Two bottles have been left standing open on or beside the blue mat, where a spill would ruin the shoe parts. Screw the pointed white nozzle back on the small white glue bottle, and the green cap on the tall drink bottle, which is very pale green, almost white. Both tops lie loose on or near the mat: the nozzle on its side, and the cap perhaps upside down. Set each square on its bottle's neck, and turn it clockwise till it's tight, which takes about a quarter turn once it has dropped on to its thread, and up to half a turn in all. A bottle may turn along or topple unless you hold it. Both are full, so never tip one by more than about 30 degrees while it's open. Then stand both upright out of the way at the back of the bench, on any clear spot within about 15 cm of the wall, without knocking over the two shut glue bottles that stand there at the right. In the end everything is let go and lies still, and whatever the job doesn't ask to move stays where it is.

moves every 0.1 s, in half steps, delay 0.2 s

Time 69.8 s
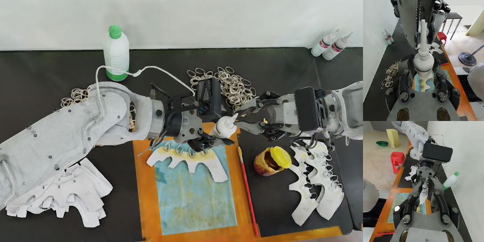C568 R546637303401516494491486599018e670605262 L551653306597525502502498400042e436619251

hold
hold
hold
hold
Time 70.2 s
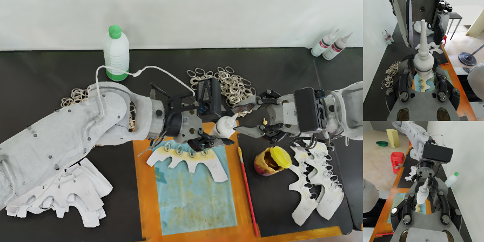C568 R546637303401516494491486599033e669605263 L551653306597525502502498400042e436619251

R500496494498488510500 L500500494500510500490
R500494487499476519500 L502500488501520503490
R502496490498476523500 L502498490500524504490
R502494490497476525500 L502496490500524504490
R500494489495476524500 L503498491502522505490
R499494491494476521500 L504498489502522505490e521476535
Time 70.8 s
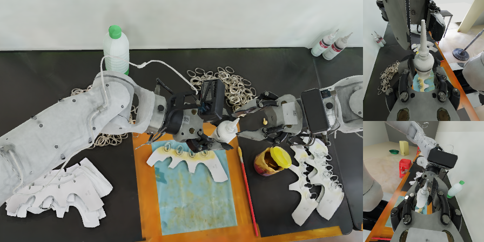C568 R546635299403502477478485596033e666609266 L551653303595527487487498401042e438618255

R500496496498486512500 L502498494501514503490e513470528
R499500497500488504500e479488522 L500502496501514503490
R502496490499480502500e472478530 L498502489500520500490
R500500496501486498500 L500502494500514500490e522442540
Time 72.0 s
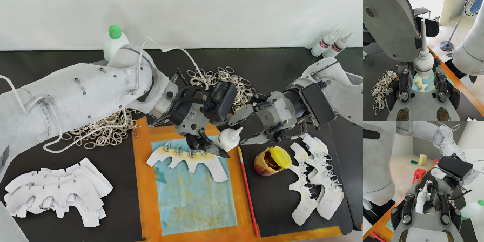C568 R547634294415489449451484586033e653608278 L552653298587529460459499409042e449601271

hold
hold
hold
R497500501
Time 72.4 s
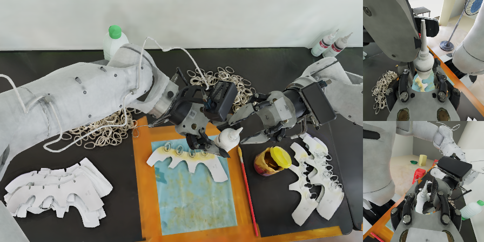C568 R547634294415489449451484586033e653608278 L552653298587529460458499409042e449600271

R497498503
R499498502500500500466
R499498502500500500466e493486506
R500498500500500500480e493486506
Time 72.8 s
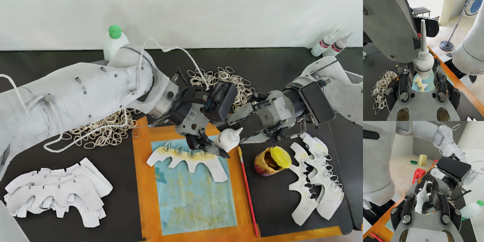C568 R547634294415489449451484586027e652607278 L552653297587529460458498409042e449600271

R500500500503498499491
R500500500500500500491
R497500501500500500491
R502506501
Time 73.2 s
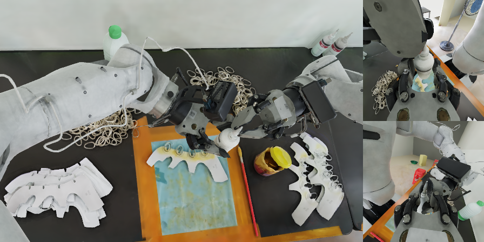C568 R547634295415489449451484585010e652605279 L552653298587529460458499409042e449600271

R504510501
R501510503
R501508503e496492505
R501506503e497492503
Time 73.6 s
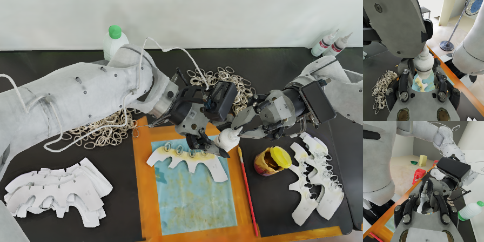C568 R547634295415488449451483585010e651606279 L552653298587529460459499409042e449600271

R502506501
R502506501
R502506501
R502506501
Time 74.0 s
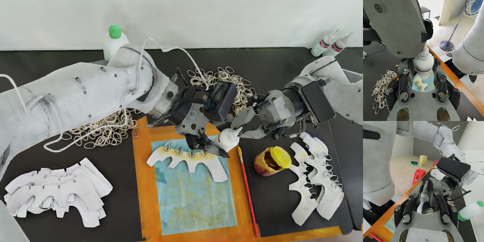C568 R547634295415488449451483585010e651605279 L552653298587529460459498409042e449600271

R502506501
R501506503501504498491 L501498503500496500490
R500506504501508498491 L500498504500492500490
R500504506500514500491 L502498507500488500490
R499506508501518498491e519480490 L502498511500484500490e492468497
R501504509501522498491e523478485 L501498513500478500490e488464493
R500504511501524498491 L499498515499474502490
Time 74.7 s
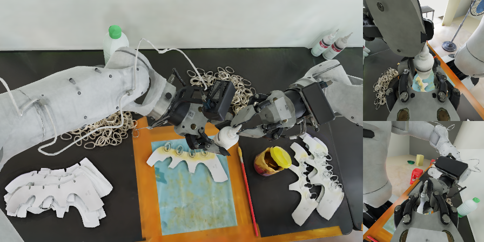C568 R546634296411488456458483589010e654605278 L552654299589529466465498406042e447599269

R500504513500530500491 L499498515500470500490
R499504515500534500491 L499498519500466500490
R500502513498534499491 L499498519500464500490
R499502515498536499491 L499498519500464500490
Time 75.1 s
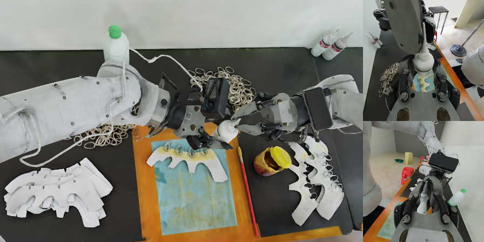C568 R545635300404489475477483596010e660602273 L552654303594530486486499401042e443594266

R499502515498536499491 L499498519498464499490
R500502513498534499491 L498500518498464499490
R500504513498534499491 L498502516498466499490
R500506513498534499491 L498502516497466501490
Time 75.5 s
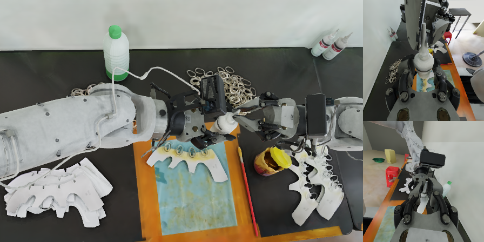C568 R545634305401489502504482598010e666603266 L551653309595529512513500401042e438594261

R500506513498534499491 L496502518497464501490e484522479
R500500500500500500491 L500500500500500500490
R500500500500500500491 L500500500500500500490
R501498513503512499491 L496498516502488501490
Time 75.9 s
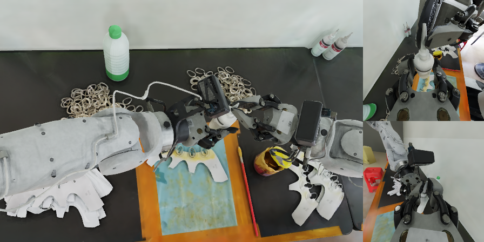C568 R544635308403489523525482595010e669604263 L551653311590530531533499406042e435596257

hold
hold
hold
hold
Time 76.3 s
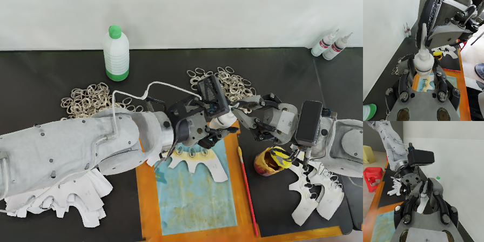C568 R544634309404489525527481594010e670604262 L551653312590529534535500406042e434597257

R500504504497512501491 L497502508499488502490
R499504508497522501491 L495502513497476501490
R500504506497524501491 L496502511496474499490
R500502506496524500491 L496500511499472497490
R499502502496514500491 L497500508500484500490
R499502497
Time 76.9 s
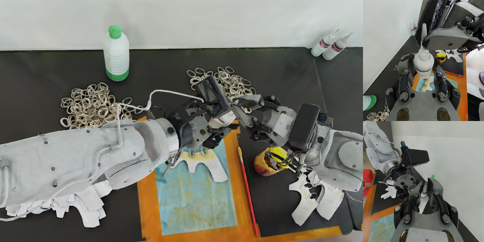C568 R544634311409488540542482589010e670605262 L550653314583530547550499413042e434598256

L498500506
L498500506
L498500506
L496500505
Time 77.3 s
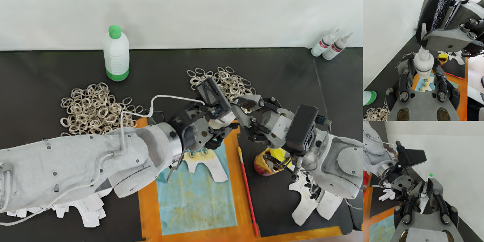C568 R544635312411489544545484588010e670606262 L550653314581530550553498415042e434599256

L497500503
L499500504
R499502502500502500491 L498500506500496500490
R499502504500506500491 L497500508500492500490
R500500500500500500491 L500500500500500500490
R500500500500500500491 L500500500500500500490
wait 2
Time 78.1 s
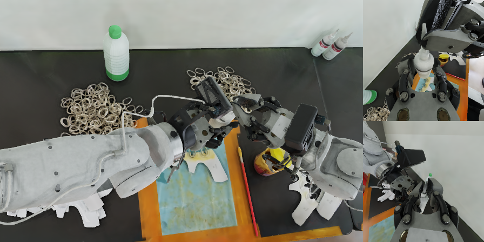C568 R544635312412489546547484587010e670606262 L550653315580530552554498416042e434599257

hold
hold
R500500500500500500531
R500500500500500500531
R500498500500500500523
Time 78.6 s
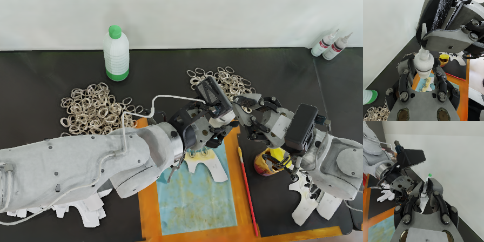C568 R544634312412489546547484586013e670606262 L550653315580530552555499416042e434599257

R500496500502500501506 L500504496
L500504496
L499504497
L501504496
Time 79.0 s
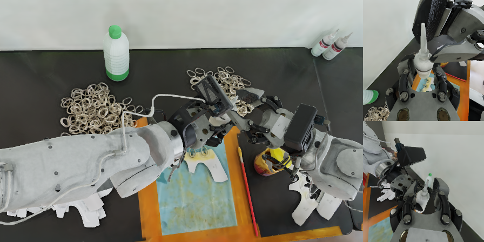C568 R544635312412489546547484586039e670606262 L550653316580529553555499417042e434599257

R506498496
R514496492
R519496490
R521494491
R523494489 L487508519500492500490
R526492488 L474516537500484500490
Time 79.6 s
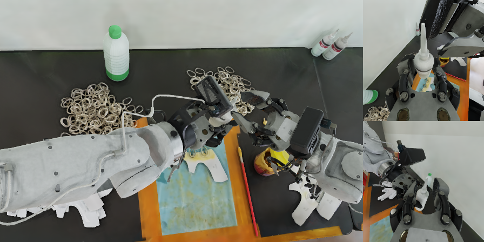C568 R547634311412489546548483586039e672606259 L550653316580529553555499417042e434599256

R526492486 L460518549500478500490
R526492486 L455514552500476500490
R519494490 L464510540500482500490
R519494490 L467520543502482501490
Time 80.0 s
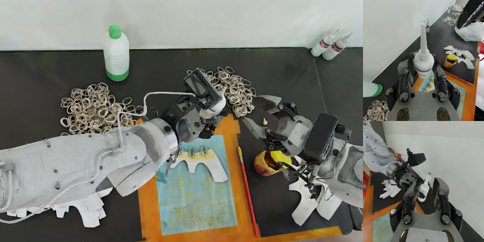C568 R552633308412489546547483586039e675605253 L544656323573530562565499424042e434601256

R524494487 L468530552502480501490
R525494490 L474534548500482500490e511534506
R523494489 L480538548501482498490e516540508
R524494487 L483546551501482498490
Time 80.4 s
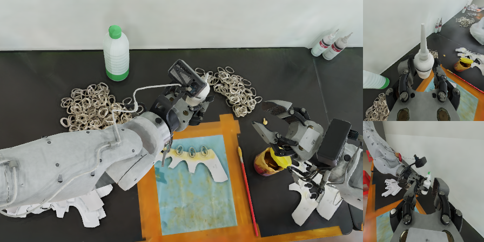C568 R556632306412489546547483586039e678604247 L537661332563530571575499434042e436604257

R524494487 L486544548500484500490
R526492488 L488544549500486500490
R526492486 L489546552500486500490
R525494490 L488544549500486500490
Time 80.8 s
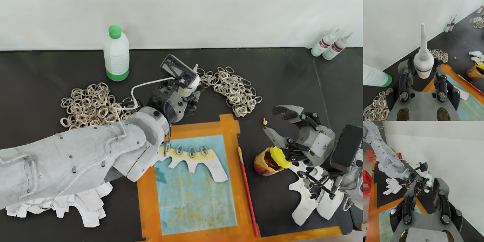C568 R561631303412489546547483587039e681604240 L533670342554530579583499444042e440611260

R502498501 L490542550500486500490
R481502510 L489546553500484500490
R475504510 L490542550502486501490e536546507
R487504506 L488542549502486501490e537546505
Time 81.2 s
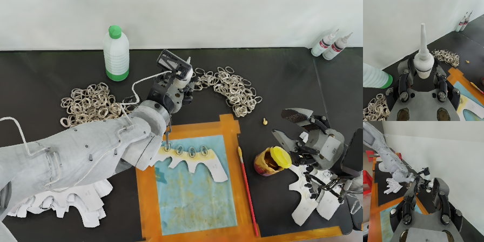C568 R564631302412489547548483586039e682603236 L531680352546530584588499452042e446618263

R495500502 L485546552500484500490
L488542551500484500490
L485540552501484498490
L482542553501484498490
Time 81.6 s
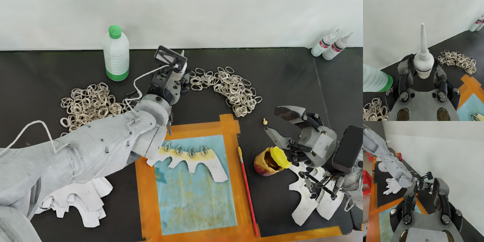C568 R561631303412489546548483586039e681604240 L528689362536530588593499462042e455626265

L480540548500484500490
L484536537500486500490
L488532527500490500490
L491530520500492500490
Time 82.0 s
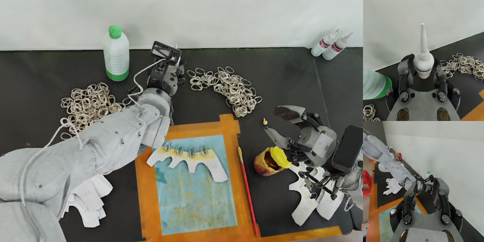C568 R561631303412489546547483586039e681604240 L524697371527530592596499472042e464632267

L492524516502494501490
L493518512502494501490
L494514511
L497510509501496498490
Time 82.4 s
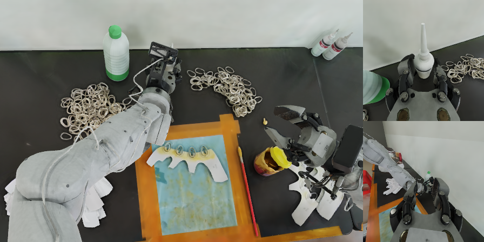C568 R561631303412489546547483586039e681604240 L523703375522530593597499477042e471636267

L497508508
L500508504
L501510503
L500514500
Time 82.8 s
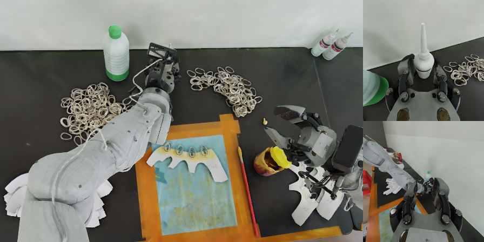C568 R561631303412489546547483586039e681604240 L522705376520529594598499480042e475638267

L499514497
L500512496
L500512496
L498512495
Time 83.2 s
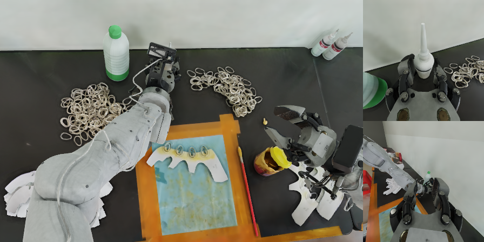C568 R561631303412489546547483586039e681604240 L522705377520528594598499480042e477638267

L498512495
L498512493
L498512493
L500512496
L498512495496500500535
L498512493496500500535
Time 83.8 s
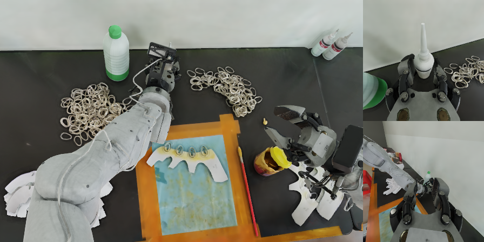C568 R561631303412489546547483586039e681604240 L522705377520528594598499480042e477638267

L500506496497500501526
L497500501500500500507
hold
hold
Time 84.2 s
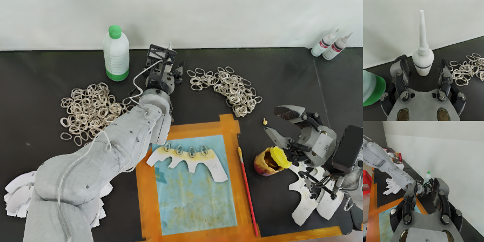C568 R561631303412489546547483586039e681604240 L522708376520530593598499480075e476639267

hold
L495494479
L491492456
L489492438
L492492429
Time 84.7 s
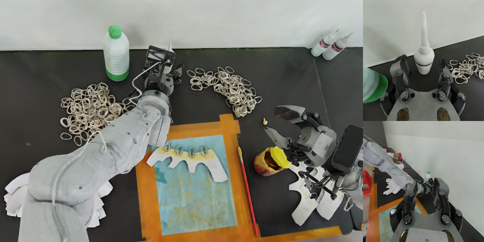C568 R561631303412489546547483586039e681604240 L521706374519530594598499480075e473638266

L494494440
L494490442
L492484435
L491486433e450500462
